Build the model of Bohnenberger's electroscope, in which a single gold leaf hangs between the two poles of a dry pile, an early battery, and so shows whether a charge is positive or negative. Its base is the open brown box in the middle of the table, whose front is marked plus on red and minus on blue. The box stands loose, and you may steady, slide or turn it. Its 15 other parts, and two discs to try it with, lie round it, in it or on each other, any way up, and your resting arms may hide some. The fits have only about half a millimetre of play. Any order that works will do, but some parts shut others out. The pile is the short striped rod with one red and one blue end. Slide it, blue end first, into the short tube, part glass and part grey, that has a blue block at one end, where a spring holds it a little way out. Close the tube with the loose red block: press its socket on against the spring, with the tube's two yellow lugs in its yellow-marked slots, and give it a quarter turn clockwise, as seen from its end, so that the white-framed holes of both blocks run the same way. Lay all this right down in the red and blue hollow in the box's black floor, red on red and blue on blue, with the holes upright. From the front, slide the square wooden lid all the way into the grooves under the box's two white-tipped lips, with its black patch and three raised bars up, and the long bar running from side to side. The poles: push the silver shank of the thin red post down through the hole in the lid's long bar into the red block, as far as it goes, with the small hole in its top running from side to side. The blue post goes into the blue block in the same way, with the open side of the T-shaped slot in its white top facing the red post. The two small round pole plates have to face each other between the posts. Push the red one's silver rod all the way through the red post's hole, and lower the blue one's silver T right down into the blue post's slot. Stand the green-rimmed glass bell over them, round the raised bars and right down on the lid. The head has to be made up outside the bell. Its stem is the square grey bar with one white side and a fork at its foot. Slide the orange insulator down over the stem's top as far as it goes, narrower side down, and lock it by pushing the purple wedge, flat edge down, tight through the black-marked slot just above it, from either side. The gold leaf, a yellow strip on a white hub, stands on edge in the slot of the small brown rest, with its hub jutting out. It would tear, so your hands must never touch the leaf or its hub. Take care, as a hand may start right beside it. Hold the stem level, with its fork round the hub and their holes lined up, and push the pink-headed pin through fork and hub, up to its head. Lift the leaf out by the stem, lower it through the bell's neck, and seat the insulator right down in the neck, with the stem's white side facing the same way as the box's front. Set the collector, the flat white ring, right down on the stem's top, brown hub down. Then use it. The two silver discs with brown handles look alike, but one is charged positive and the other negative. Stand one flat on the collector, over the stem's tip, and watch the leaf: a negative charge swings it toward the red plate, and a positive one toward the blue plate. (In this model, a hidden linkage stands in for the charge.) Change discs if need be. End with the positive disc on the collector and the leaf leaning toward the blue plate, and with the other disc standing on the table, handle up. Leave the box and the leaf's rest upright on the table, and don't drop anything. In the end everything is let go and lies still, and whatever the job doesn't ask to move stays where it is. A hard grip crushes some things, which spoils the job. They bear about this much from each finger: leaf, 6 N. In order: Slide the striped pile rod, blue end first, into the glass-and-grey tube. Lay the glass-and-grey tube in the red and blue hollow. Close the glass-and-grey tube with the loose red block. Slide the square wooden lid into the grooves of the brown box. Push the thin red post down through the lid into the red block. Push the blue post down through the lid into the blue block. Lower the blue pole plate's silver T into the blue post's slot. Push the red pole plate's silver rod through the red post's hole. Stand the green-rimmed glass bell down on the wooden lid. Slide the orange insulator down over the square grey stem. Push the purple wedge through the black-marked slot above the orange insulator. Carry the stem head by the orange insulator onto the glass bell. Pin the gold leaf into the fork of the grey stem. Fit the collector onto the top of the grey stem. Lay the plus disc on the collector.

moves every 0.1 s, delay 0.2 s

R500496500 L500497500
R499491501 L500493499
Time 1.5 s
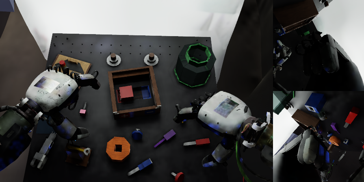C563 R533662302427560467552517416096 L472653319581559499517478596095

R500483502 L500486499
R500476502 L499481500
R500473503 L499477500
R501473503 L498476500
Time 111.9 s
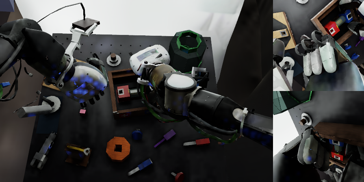C563 R505667338451586486520495402040 L464656347466579551573556461037

R510467507492510502500 L483497514513508513500
R513465510489514502500 L484495513513508513500
R516465513487515503500 L485494513513508512500
R516467513486514504500 L486493513512509512500
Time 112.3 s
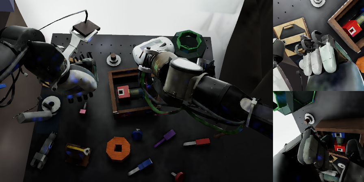C563 R507658337450584481512485402040 L457655353460561568557575466036

R512469511485513506500 L487492512512509513500
R512471511485512507500 L487491512512509513500
R511472511485511508500 L490490511512510513500
R511473510485511509500 L490490511512510513500
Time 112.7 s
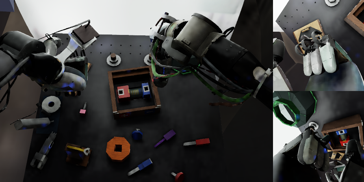C563 R513648340442577473497465406040 L452652359460541582539589475036

R511474510486511511500 L492490510512511512500
R511475510486510512500 L493489510511511512500
R511476509487510513500 L493489509511510513500
R510476509488510514500 L494488509511510513500
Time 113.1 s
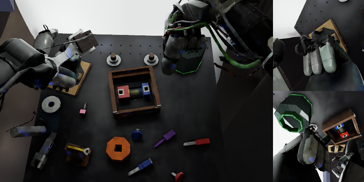C563 R518640342430563466492446416040 L449648364468520593520597487036

R508480507492507512500 L497488508510511513500
R506484507495506509500 L498488507510512513500
R502490504498503505500 L499488507510512513500
R499493502 L499489506510512513500
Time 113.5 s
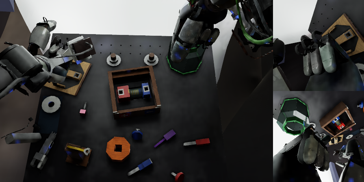C563 R522634344418545466494434425040 L448643367480500598501600500036

R497495500 L500489506509512513500
R497495500 L501490505509512513500
R499495501 L503490504509511513500
R499495501 L504490503508512514500
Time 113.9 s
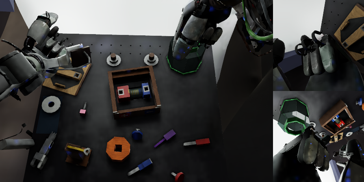C563 R522633345416543467494433426041 L448639370498484599484598516036

R498496500 L506491502507513514500
R499498500 L506491502508512513500
L505493502508512513500
L506494501507513514500
